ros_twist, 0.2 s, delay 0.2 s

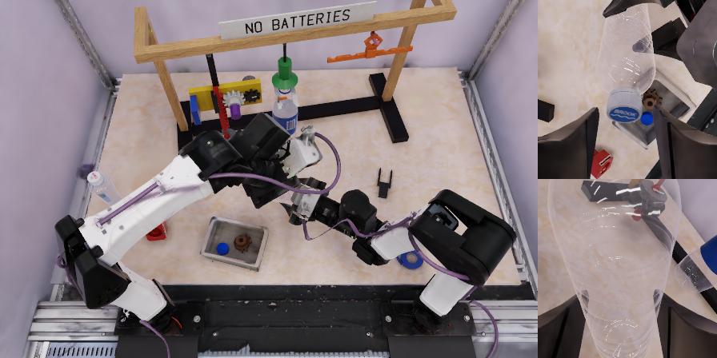R 278 2 118, 53 84 -8, 76 -43 48, 59. L 233 51 231, 34 -37 -86, -89 -41 -18, 49. Camera -157 16 960, 49 4 -87, 1 -100 -4

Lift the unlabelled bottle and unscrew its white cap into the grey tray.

right_twist: {linear: {x: 0.000, y: -0.005, z: -0.007}, angular: {x: -0.01, y: 0.03, z: -0.03}}
right_gripper: {position: 0.018}
left_twist: {linear: {x: 0.002, y: -0.002, z: 0.000}, angular: {x: 0.00, y: 0.00, z: 0.00}}
left_gripper: {position: 0.044}
